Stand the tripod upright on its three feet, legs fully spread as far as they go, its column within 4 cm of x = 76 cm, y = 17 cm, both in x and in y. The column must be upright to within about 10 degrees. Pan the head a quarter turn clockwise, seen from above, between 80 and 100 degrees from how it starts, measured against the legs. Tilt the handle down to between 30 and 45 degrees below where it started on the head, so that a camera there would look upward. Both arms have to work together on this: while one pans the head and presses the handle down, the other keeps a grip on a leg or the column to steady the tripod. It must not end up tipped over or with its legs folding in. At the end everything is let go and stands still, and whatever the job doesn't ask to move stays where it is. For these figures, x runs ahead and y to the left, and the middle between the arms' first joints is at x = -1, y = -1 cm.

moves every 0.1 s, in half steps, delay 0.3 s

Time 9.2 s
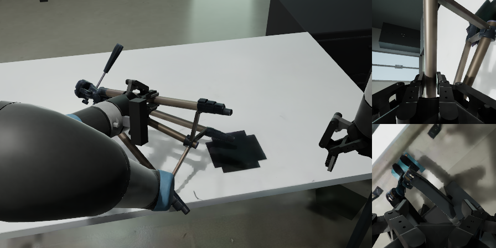C540 R572626367499600502584502446085 L483646450549531582501593464019

hold
L498488500505504507490
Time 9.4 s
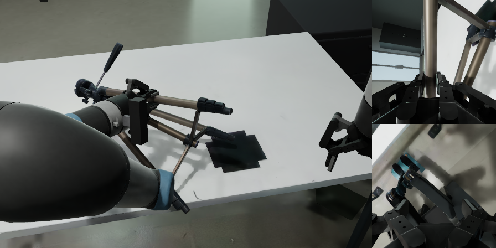C540 R572626367499600502584502446085 L483646451549530582501593465019

L498478500510506514490
L496468497513510520490
L494468497512510522490
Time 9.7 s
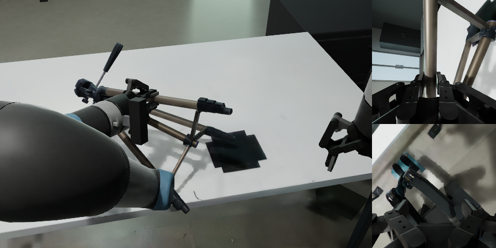C540 R572626367499600502584502446085 L483646451549530582500594465019

L490468496512510524490
L489470496514510525490
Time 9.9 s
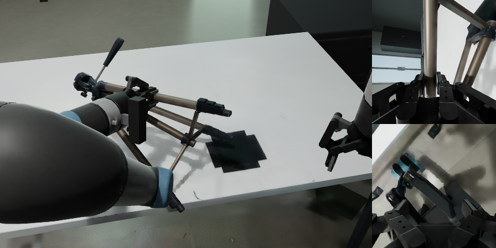C540 R572626367499600502584502446085 L482643450550530581494595469019

L485472495516510525490
L483474493516512525490
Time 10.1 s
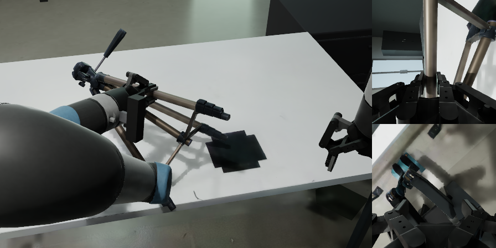C540 R572626367499600502584502446085 L482640450550531581486595473019

L479476492518512525490
L477478492518512525490
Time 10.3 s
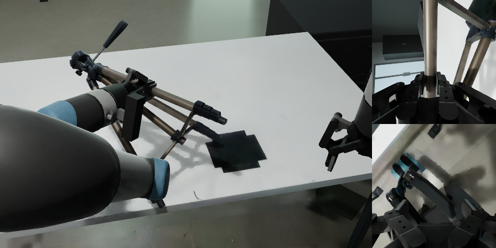C540 R572626367499600502584502446085 L480637450550531581477595478019

L473482491520512526490
L471486491520512526490
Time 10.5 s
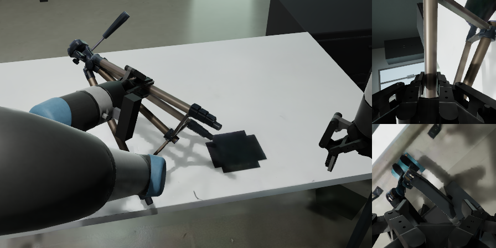C540 R572626367499600502584502446085 L479635449551530580469594484019

L471490489520512526490
L471494489520512524490
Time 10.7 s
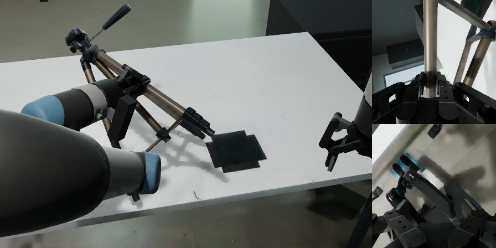C540 R572626367499600502584502446085 L476634448552530580461592491019

L470498487520512524490
L469504489520514524490
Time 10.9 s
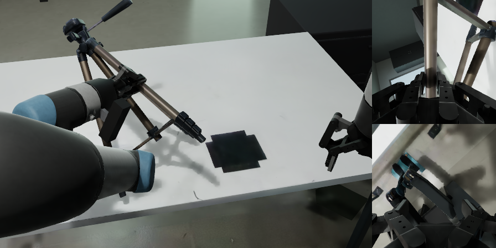C540 R572626367499600502584502446085 L474633447552529580454589499019

L469512489520512524490
L471516491521512522490
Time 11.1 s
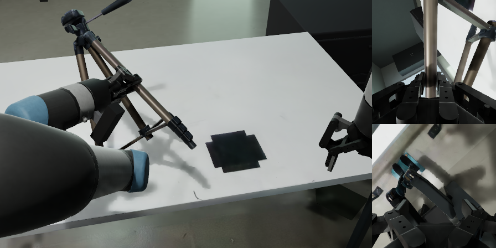C540 R572626367499600502584502446085 L471632446553527580447585506019

L473520489521510520490
L473524491519512519490
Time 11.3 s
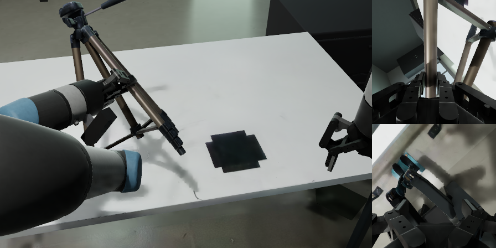C540 R572626367499600502584502446085 L469632445555526579442580514019

L477530492519512519490
L477532492519512519490
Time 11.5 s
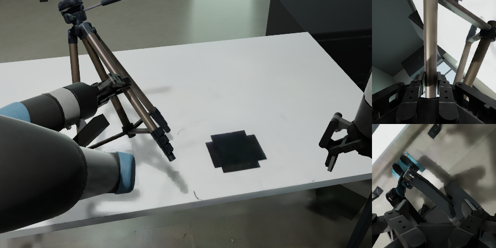C540 R572626367499600502584502446085 L466632444556524579437575522019

L481534493519510517490
L481534495519510517490
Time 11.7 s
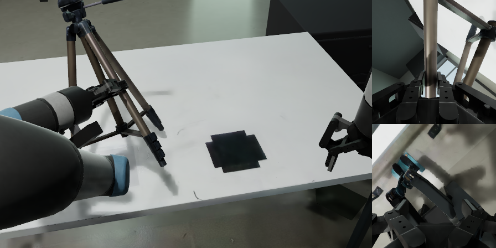C540 R572626367499600502584502446085 L464634443558522579434569529019

L482536497520510516490
L485538495518510515490
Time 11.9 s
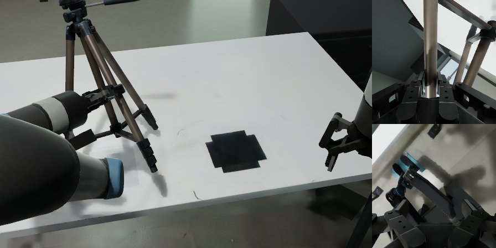C540 R572626367499600502584502446085 L462636442559520578431563536019

L489538496518508513490
L490538496516508513490
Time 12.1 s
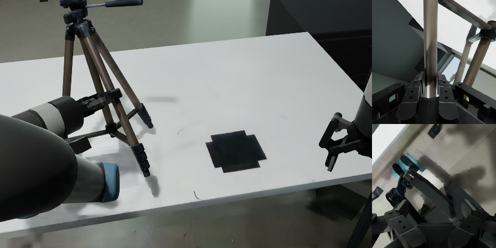C540 R572626367499600502584502446085 L460638442560518578429557542019

L494530499511506508490
L494528499509506508490
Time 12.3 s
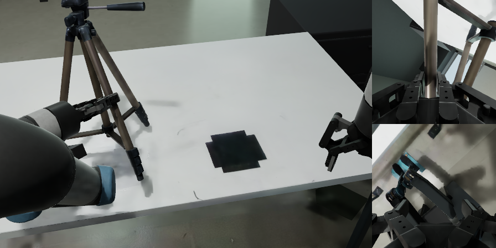C540 R572626367499600502584502446085 L459641441562516577428551547019

L496528501509504508490
L496530501511504508490
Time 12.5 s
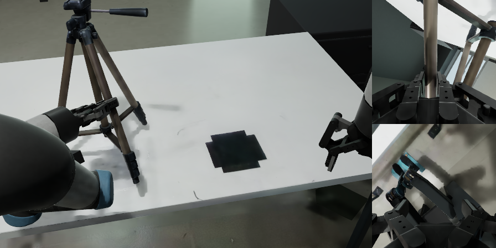C540 R572626367499600502584502446085 L459643441563515576427546551019

L498530502509504506490
L498526500507504505490
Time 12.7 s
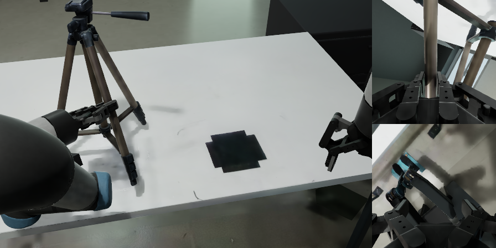C540 R572626367499600502584502446085 L458645441564514576427543554019

L498526500507504505490
L500524500505504505490
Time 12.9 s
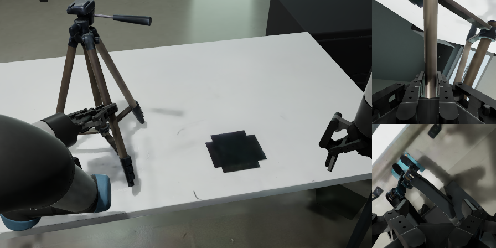C540 R572626367499600502584502446085 L458646441564512575427540556019

L500522502
L500520502
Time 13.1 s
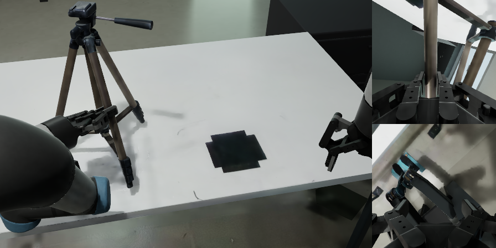C540 R572626367499600502584502446085 L458648441565512575427537558019

L500518500
L500520500
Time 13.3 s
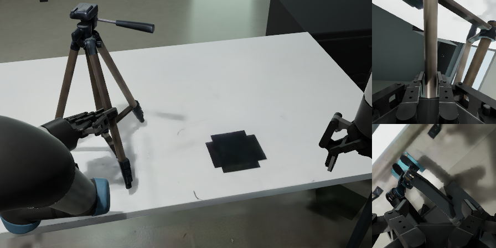C540 R572626367499600502584502446085 L458649441566511574427535559019

L500520500
L500520502
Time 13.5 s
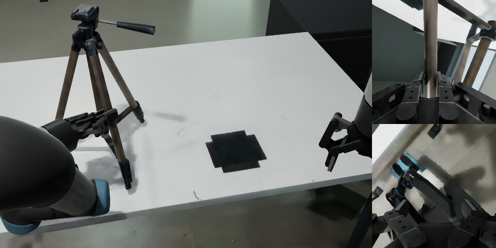C540 R572626367499600502584502446085 L458650441566511574427535559019

L500518500
L500516500
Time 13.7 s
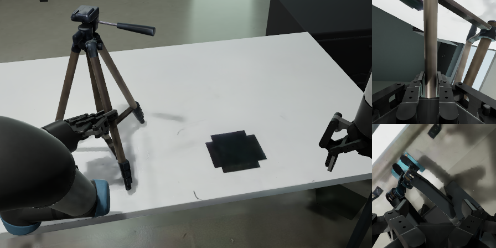C540 R572626367499600502584502446085 L458650441566511574427535559019

L500516500
L500518500
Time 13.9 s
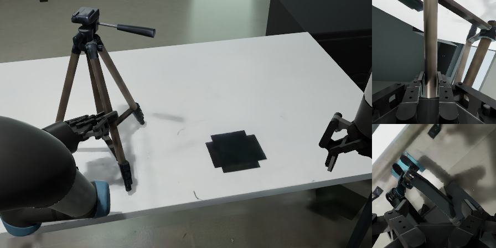C540 R572626367499600502584502446085 L458651441566511574427535559019

L500518500
L500518500
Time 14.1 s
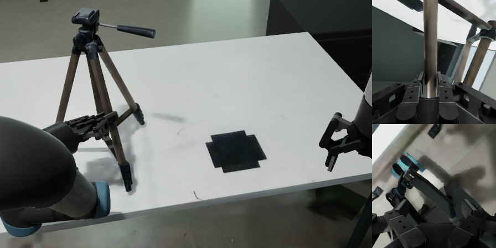C540 R572626367499600502584502446085 L458651441566511574427535559019

L500516500
L500516502
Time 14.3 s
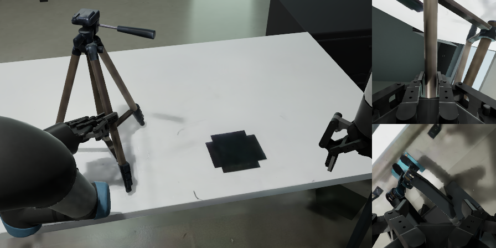C540 R572626367499600502584502446085 L458652441566511574427535559019

L500516502
L500518500
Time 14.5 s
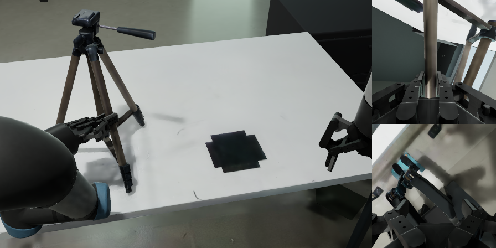C540 R572626367499600502584502446085 L458653441566511574427535559019

L500518500
L500516500
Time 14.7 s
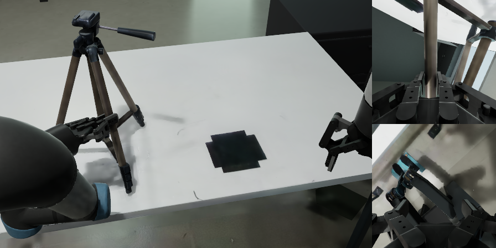C540 R572626367499600502584502446085 L458653441566511574427535559019

L500514500
L500512500
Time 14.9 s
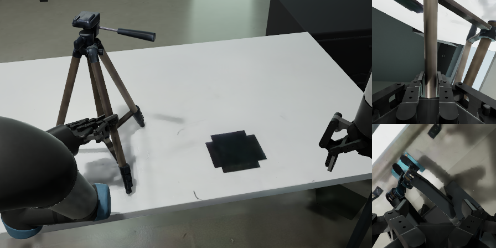C540 R572626367499600502584502446085 L458653441566511574427535559019

L500512500
L500508500
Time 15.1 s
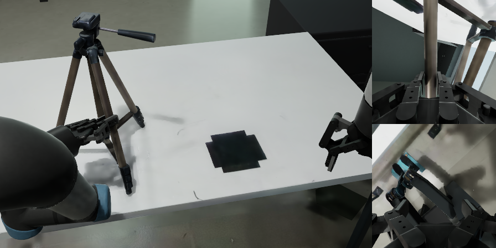C540 R572626367499600502584502446085 L458654441566511574427535559019

L500506500
L500504500
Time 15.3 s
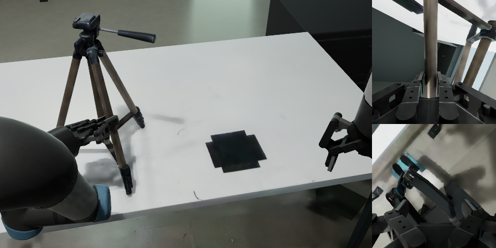C540 R572626367499600502584502446085 L458655441566511574427535559019

L500504500
hold
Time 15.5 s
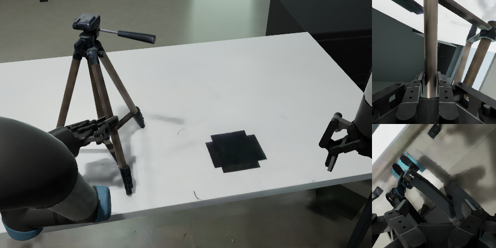C540 R572626367499600502584502446085 L458655441566511574427535559019

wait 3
R497496508500496500500
R491482529502486502500
R478462559506472503500
R464442593509458506500
R445430623511444506500
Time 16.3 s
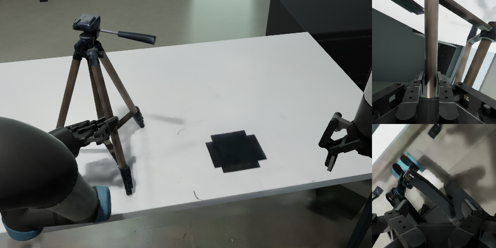C540 R571626368499600502585502448085 L458655441566511574427535559019

R428424650513432508500
R407424669515422509500
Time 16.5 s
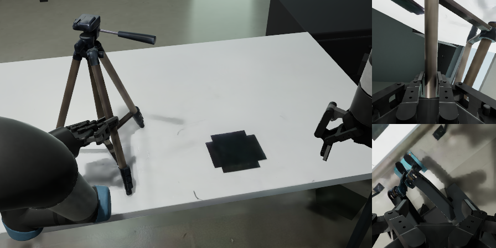C540 R568621375497600504591505458085 L458655441566511574427535559019

R384430683518414511500
R359440687521410510500
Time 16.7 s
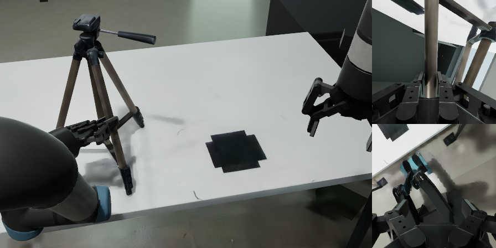C540 R563614388493600507597508477085 L458655441566511574427535559019

R339456686523408510500
R320472674523408508500
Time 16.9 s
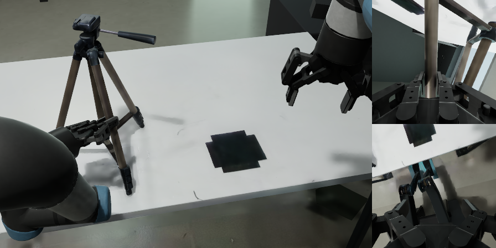C540 R553608404488599510599512503085 L458655441566511574427535559019

R307488660525408510500
R298502640525412510500
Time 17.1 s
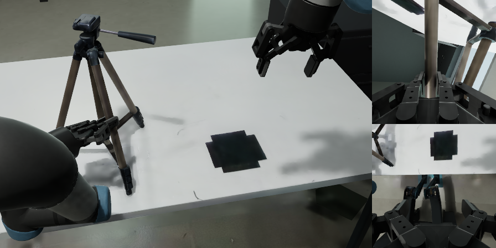C540 R539603421482598512594513532085 L458655441566511574427535559019

R299516618525416510500
R310526594523424508500
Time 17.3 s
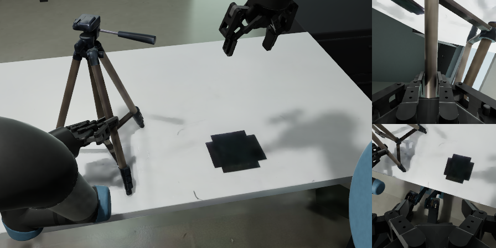C540 R522602435476596513580512559085 L458655441566511574427535559019

R326532568521434508500
R354532548519448507500
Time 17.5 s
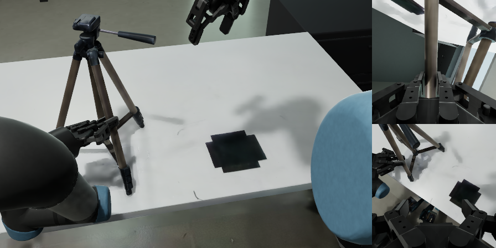C540 R504603447469594513561510578085 L458655441566511574427535559019

R387528530515460507500
R430518517510476504500
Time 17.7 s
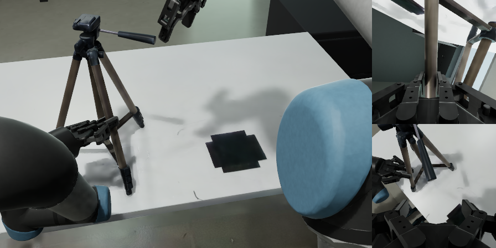C540 R488605454464593512542505590085 L458655441566511574427535559019

R466508506504488501500
R489502504
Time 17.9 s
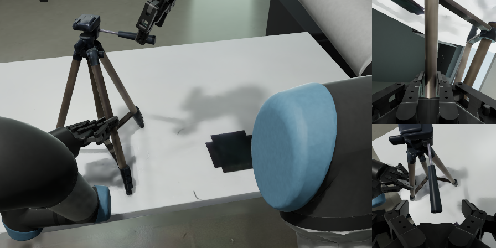C540 R477608457460591512530501596085 L458655441566511574427535559019

hold
hold
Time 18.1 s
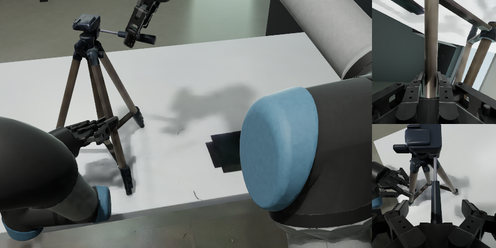C540 R473609457459591511525499597085 L458655441566511574427535559019

hold
hold
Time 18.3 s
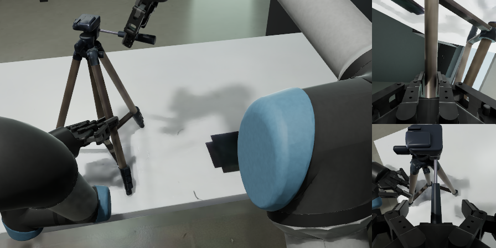C540 R473609458459591511525499597085 L458655441566511574427535559019

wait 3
R500500500500500500460
R500500500500500500460
R500500500500500500460
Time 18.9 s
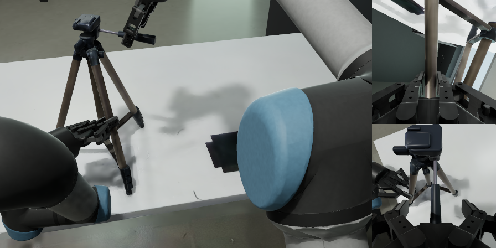C540 R473609458459591511525499597085 L458655441566511574427535559019

R500500500500500500460
R500500500500500500460
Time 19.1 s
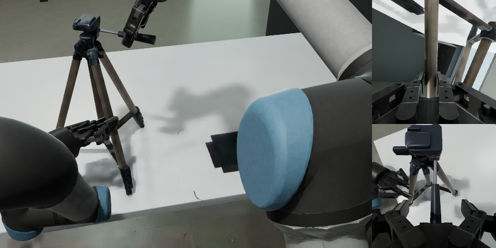C540 R473609458459591511525499597068 L458655441566511574427535559019

R500500500500500500460
R500500500500500500472
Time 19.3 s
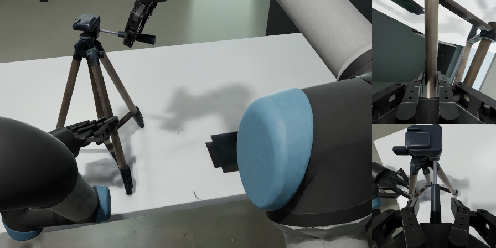C540 R473609458459591511525499597043 L458655441566511574427535559019

R500500500500500500484
R500500500500500500484
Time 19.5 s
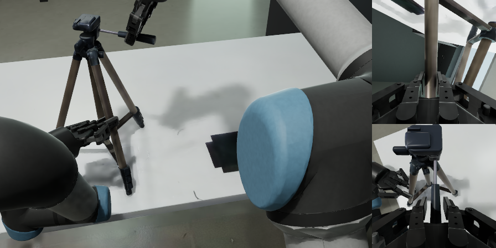C540 R473609458459591511525499597016 L458655441566511574427535559019

R500500500500500500484
hold
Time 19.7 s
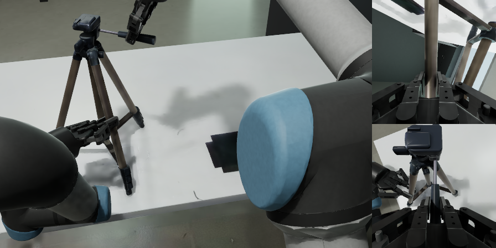C540 R473609458459591511525499597016 L458655441566511574427535559019

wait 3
R501500492500510500490
R501500484500518500490
R498498473500528500490
R497496469500532500490
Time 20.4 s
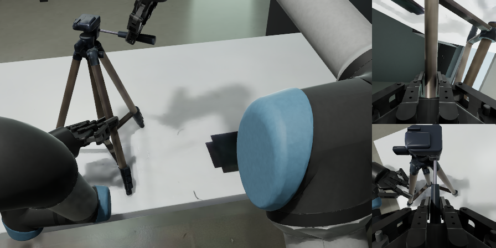C540 R473609458460591511525499597016 L458655441566511574427535559019

R495496467500536500490
R494496466500536502490
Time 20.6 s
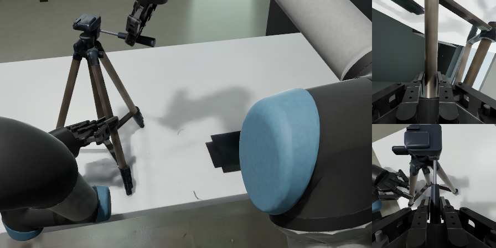C540 R473610456461591514533499594016 L458655441566511574427535559019

R491496468502536502490
R492496466502534502490
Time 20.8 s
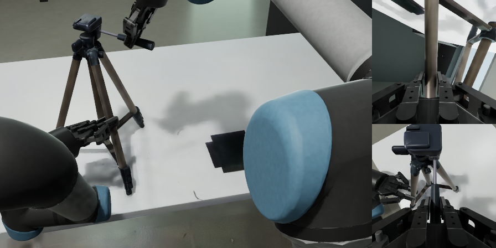C540 R473610453463591519543499590016 L458655441566511574427535559019

R489494468502534500490
R487494467500534500490
